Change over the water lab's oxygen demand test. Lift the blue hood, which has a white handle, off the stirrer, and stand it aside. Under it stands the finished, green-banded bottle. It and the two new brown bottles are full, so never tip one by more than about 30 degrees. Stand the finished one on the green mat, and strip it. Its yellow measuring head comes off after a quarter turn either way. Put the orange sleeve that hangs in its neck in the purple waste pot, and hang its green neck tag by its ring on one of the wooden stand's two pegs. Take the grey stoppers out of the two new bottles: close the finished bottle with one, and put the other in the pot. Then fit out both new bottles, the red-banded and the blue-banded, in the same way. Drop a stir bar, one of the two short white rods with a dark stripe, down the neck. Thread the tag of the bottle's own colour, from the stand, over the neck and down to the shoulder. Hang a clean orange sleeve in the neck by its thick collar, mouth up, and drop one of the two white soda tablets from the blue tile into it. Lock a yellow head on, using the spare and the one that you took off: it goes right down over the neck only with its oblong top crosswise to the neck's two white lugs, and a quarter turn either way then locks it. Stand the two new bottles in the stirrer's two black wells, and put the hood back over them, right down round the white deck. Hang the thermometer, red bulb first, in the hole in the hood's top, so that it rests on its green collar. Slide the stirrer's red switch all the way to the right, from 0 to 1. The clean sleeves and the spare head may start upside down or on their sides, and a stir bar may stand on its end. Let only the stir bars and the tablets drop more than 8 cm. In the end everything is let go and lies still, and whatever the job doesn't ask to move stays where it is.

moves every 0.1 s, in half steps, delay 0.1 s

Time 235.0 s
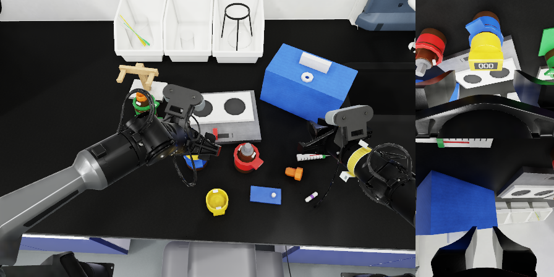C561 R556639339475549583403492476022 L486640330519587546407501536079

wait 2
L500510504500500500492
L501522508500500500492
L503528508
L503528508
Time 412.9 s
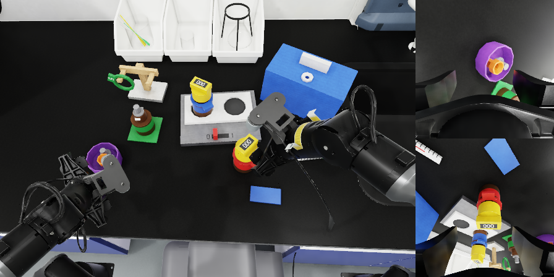C561 R526634322474588539425506434079 L427653311480580556461441571078

R500502498494498497500
R500502498496498496500
R500502498496498496500
R500502498496500496500
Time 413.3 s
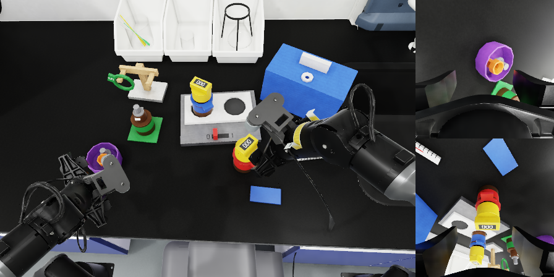C561 R525634321473589538426506433079 L427653311480580556461441571078

R500502498496498496500
R495504507481496488500
R489504513466494479500
R476516522464490477500
R468528523468488481500
R470542521479492486500
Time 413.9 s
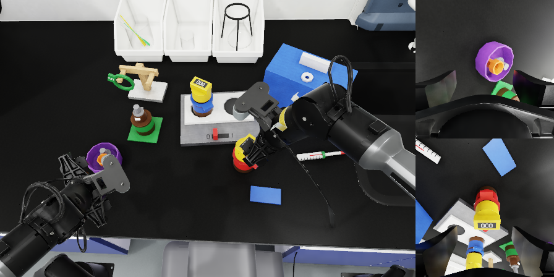C561 R522635325479594526428503431079 L427653311480580556461441571078

R476548518489496491500
R483546510493498495500
R487538507
R496524500
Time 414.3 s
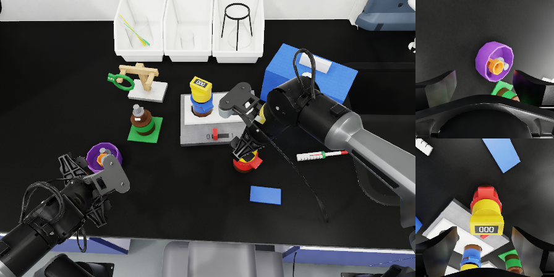C561 R517643330482596520430502429079 L427653311480580556461441571078

R501514492
R503504490
R505502488
R505502488
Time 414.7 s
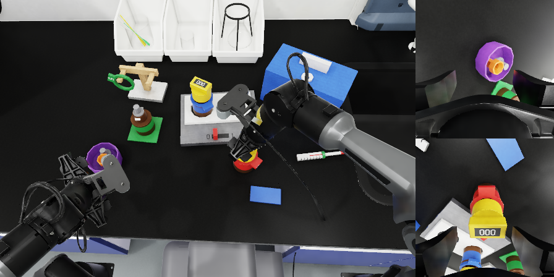C561 R516645331482596521430502429079 L427653311480580556461441571078

R505502488
R505500488
R505500488
R505500488
R505500488
R505500490
R505500491
R504498496
hold
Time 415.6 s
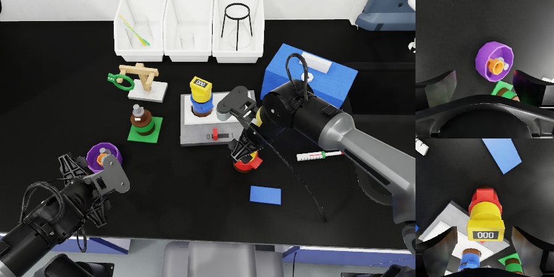C561 R517645330483597519430502429079 L427653311480580556461441571078

hold
hold
hold
hold
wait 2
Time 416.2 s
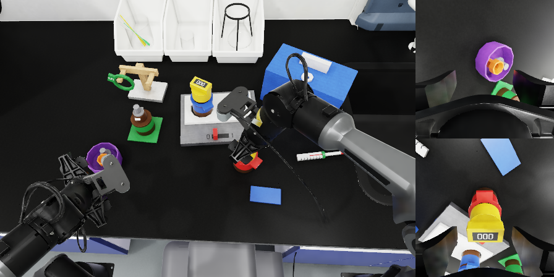C561 R517645329483597518430501429079 L427653311480580556461441571078

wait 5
R498514502502500500494
R496526502502500502494
R496526502
R498530502502502500500
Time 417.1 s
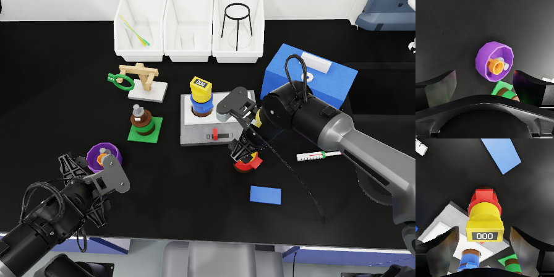C561 R517646330483597519430502429074 L427653311480580556461441571078

R498530502
R498532502
R500526504
R500524504
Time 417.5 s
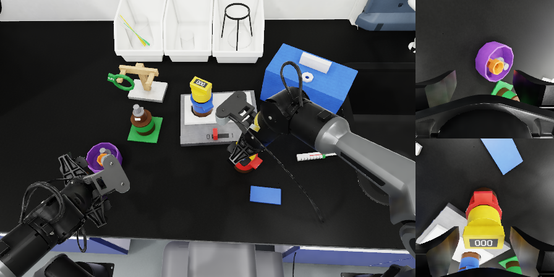C561 R516649330483596520429502429074 L427653311480580556461441571078

R500524504
R500528502498500498500
R500528502
R500522500
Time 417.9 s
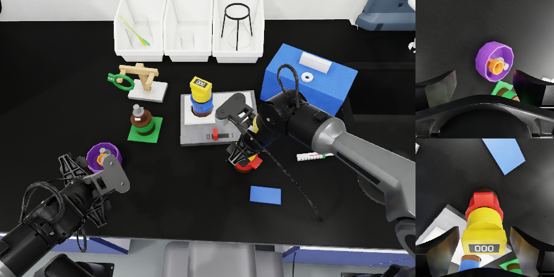C561 R516651330483597519429502429074 L427653311480580556461441571078

R500516500
R502512500
R502512500
R502512500
R502512500
R502512500
R502512500
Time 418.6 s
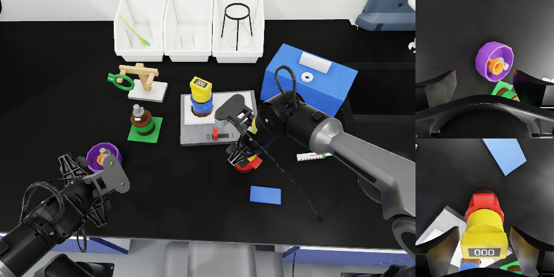C561 R516653330483597519429502429074 L427653311480580556461441571078

R502508500
R502504500
R500502500
hold
